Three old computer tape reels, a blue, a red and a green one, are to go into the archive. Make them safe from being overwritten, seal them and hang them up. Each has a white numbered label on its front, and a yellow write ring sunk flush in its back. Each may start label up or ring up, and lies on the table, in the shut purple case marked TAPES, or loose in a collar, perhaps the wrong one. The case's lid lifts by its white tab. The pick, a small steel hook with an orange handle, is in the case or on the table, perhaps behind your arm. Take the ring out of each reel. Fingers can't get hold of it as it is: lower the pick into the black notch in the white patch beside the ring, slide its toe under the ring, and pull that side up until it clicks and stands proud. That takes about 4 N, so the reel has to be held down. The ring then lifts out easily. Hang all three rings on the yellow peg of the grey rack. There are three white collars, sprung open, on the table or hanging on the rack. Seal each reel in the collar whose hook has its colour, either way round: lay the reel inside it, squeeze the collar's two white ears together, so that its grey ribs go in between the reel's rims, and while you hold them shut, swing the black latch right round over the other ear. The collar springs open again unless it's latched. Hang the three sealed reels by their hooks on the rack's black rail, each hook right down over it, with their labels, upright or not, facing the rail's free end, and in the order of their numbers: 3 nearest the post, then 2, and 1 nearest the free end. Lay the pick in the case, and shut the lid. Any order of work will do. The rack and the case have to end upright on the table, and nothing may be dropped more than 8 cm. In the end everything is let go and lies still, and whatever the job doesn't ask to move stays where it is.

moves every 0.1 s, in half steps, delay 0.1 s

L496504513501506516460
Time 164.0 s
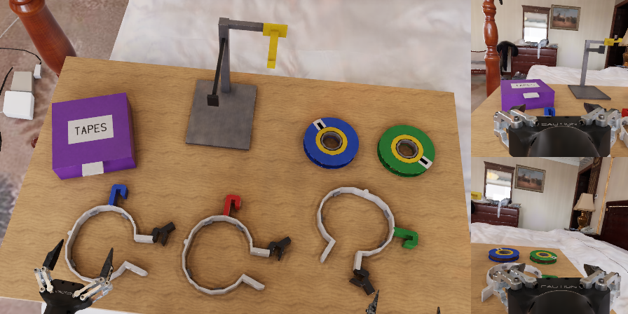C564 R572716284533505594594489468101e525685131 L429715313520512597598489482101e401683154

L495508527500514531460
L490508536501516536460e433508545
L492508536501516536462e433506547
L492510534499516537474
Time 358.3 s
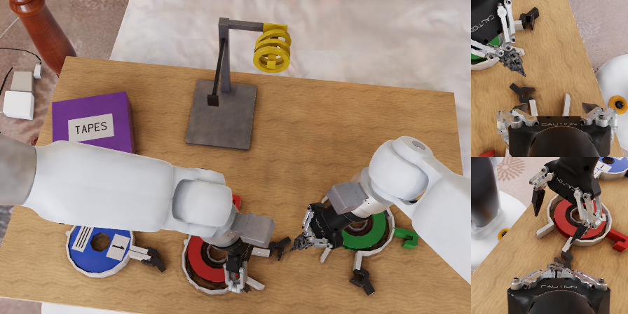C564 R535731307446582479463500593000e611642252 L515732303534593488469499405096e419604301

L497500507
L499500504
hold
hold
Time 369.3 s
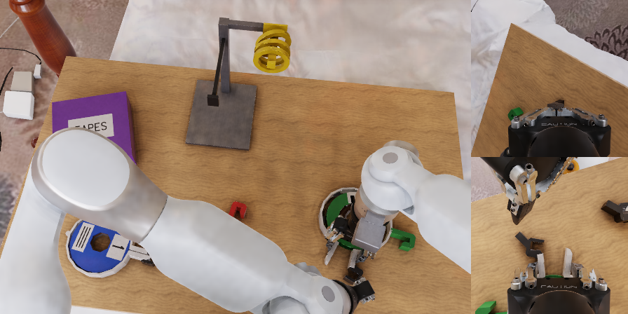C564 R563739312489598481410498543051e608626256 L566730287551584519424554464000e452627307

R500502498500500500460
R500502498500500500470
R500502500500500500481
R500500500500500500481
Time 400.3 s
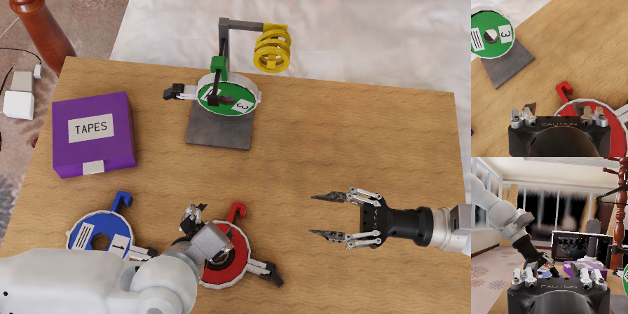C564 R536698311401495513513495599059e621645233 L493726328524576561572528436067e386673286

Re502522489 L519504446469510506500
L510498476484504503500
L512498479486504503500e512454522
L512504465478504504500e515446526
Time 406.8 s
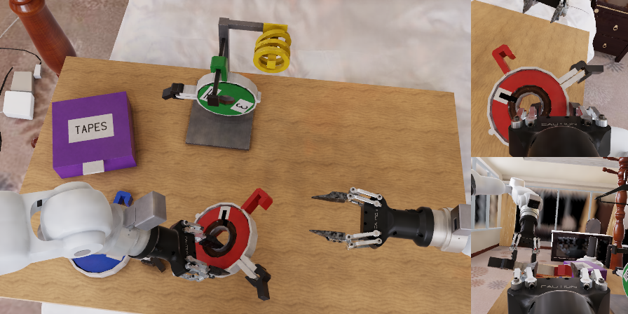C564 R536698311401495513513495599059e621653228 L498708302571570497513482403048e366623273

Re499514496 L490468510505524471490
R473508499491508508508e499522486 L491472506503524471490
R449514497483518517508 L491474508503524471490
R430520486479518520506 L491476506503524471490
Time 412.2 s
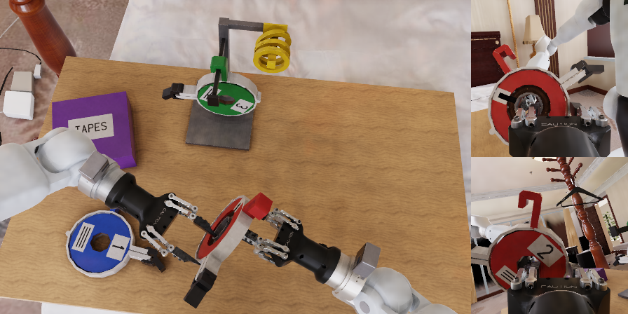C564 R499701312414478547539532586047e616673222 L492691301583515447446504416055e373638283

L498500498
hold
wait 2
L482492511
L464482523
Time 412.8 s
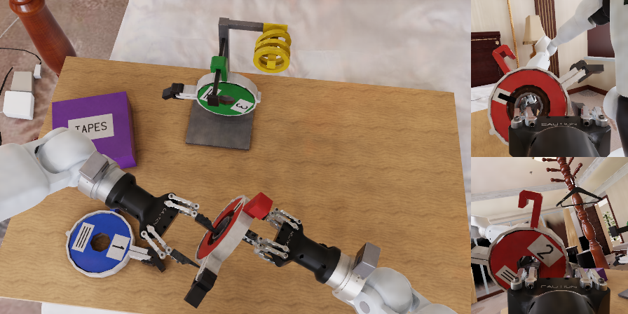C564 R499701312414478547539532586047e616673221 L492691300583515446445504416061e372638283

R510506500500506498490 L448482536505498505500
R521512502499510494490 L437488536510498510500
R520516500499510494490 L445490531510496508500e474500470
R512514520498520488490 L450510517515496516500e469498463
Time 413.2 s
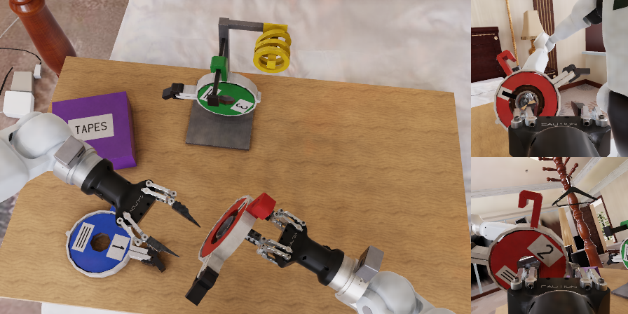C564 R501703313416480551544531585047e617672220 L481689306583520447445504416061e369636279

R507516539495530483490 L448530507523496524500
R504510542495532483490e499504486 L448532505525496526507
R502508542495532483490e497512492 L447536502523498526507
R502506542495532483490 L445538500523500526505
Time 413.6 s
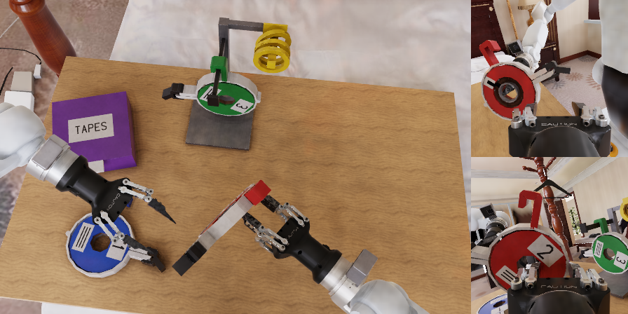C564 R503707322428492569565526571047e618671218 L470695307578543454446508416064e363634271

R501504540497530484490 L445538500523500526500
R498498523500518490490 L465522498513500516500
R498498523498516490490 L465522498511502514500
R505506536497524486490 L449538501514502522500
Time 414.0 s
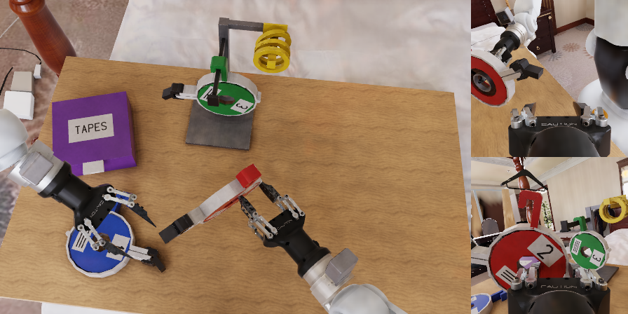C564 R503709330442502581580520557047e616674220 L461703307569561461444511418067e359633264

R499500529498520490490 L457530500511502518500
R497500527498520490490 L457530500511504518500
R502502534497524486490 L447538500514506522500
R497500529498520488490 L453534498511504518500
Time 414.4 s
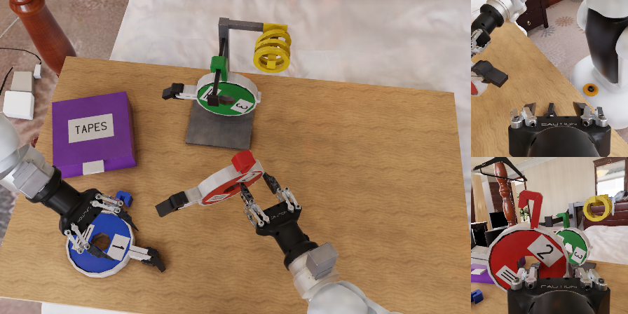C564 R504711337457509590590513541047e613679225 L451711308558574467441511420067e357633260

R500500531500520488490e466540527 L453534498511504518500
R505504536499524486490e457546532 L445538500512506522500
R503506530498522490490 L457530498510506519500
R506506533498522488490 L457532498510508521500
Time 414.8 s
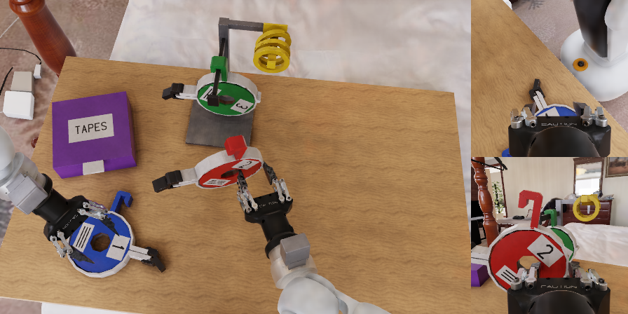C564 R503713344473514595596505526047e605686232 L441719308545585472436509423067e355633257

R510506541497526484490 L447540500511510524500
R504500534498522488490 L457530498508508519500
R503502530498518490490 L463526497507508517500
R509504529498520490490 L463526499507508517500
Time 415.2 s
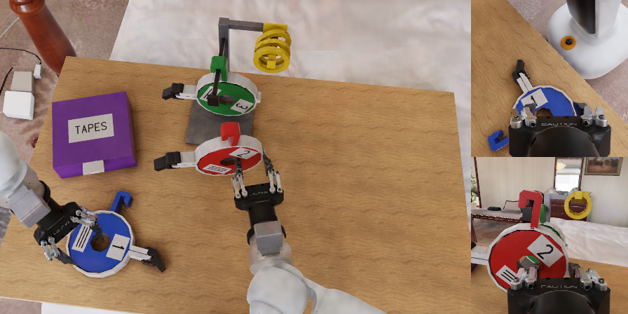C564 R504715351490519598599496510047e596693240 L431726308530592476431504428067e355634256

R507504527500518490490 L469524498504508513500
R504502524501514492490 L473520497504506511500
R507502517499510494490 L481516495501504508500
R505502515499510494490e471518509 L493508495
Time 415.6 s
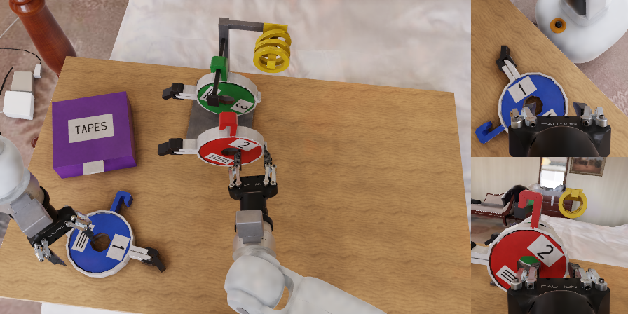C564 R504716356502520598600491500047e588696246 L425731308520596479427500432067e355634256

R508500519501512492490e465520508 L498504498
R505504517499512494490
R509506515499512494490
R507504515499512494490 Le502484502
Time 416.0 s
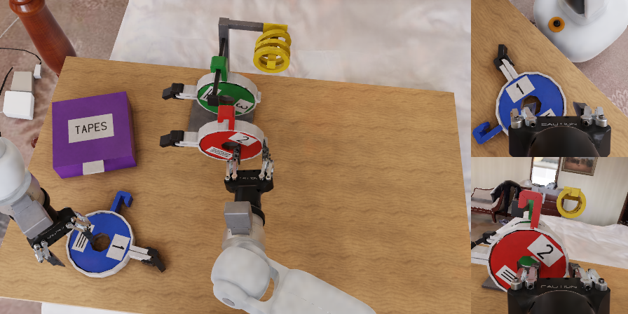C564 R505717359510521597599486492047e582699248 L425731308519596479427500432067e355633256

R507502517499510494490 Le503482504
R507498515501508496490e472516503
R508498509501506496490e483514495
R504504501
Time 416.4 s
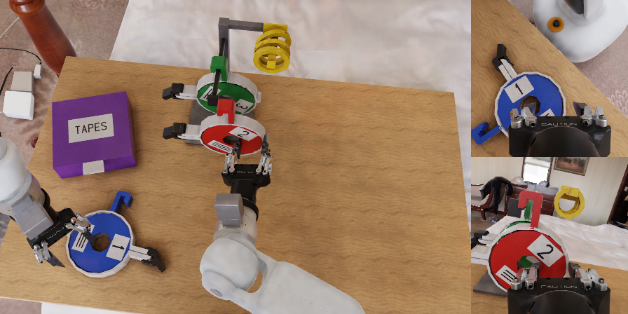C564 R505717362517521596598483487047e577701250 L425731308519596479427499432067e355632256

R506502499
R506500501
R506498501
R504498501
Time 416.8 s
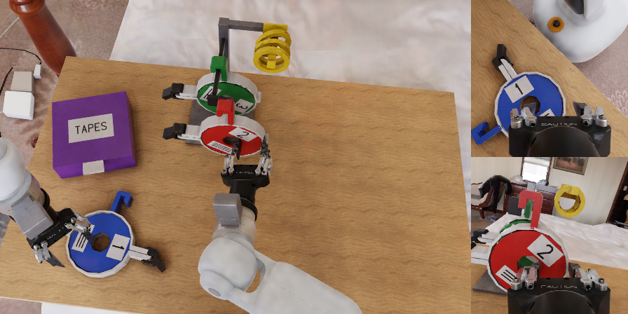C564 R505718362517521596597482486047e576702250 L425731308519596479427499432067e355632256

hold
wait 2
R506500523
R510500545
R511498549500502502490
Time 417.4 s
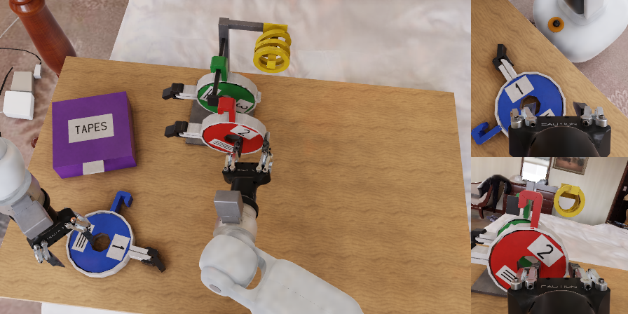C564 R506718365518521596597482486047e576702251 L425731308519596479427499432067e355632256

R507498539
R500496531
R497494527
R494492521
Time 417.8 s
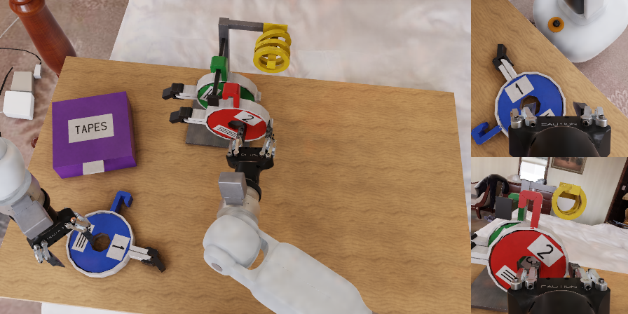C564 R507718372519521596597482485047e574700254 L425731308519596479427499432067e355631256

R495494517
R495494517
R493496516
R495496515
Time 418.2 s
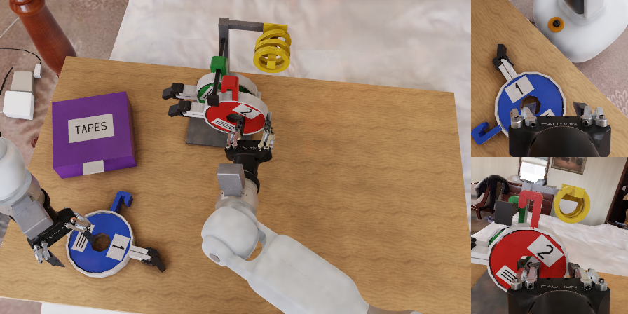C564 R507717376519521596597482485047e572699256 L425731308519596479427499432067e355631256

R496496513
R498496509
R496496503
R496498501
